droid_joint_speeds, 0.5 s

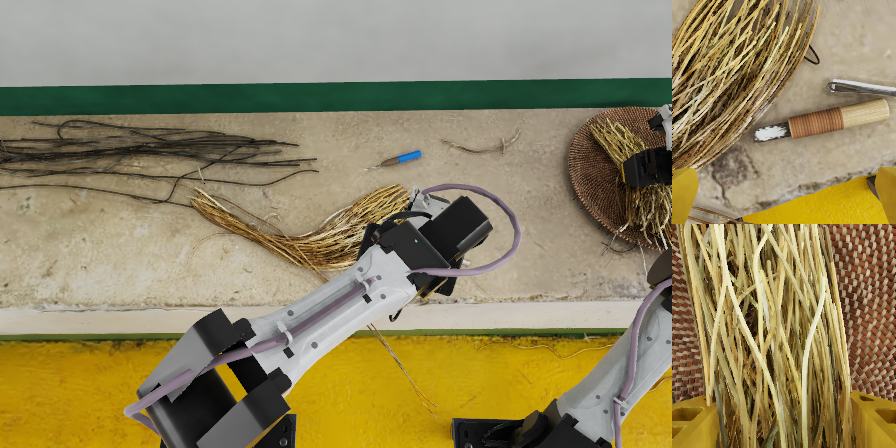R joints -35 148 133 -60 -17 -44, 482 -509 33, 37 10 -92, 19 -98 -3, 54. L joints -50 101 74 -44 -13 -30, 281 -47 100, 38 -9 -92, -30 -95 -3, 94. Camera 61 59 787, 37 1 -93, 2 -100 0

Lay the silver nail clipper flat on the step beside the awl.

[0.00, -0.01, -0.09, 0.09, 0.00, 0.00, 0.85, -0.10, 0.26, 0.14, 0.09, 0.00, -0.04, 0.00]
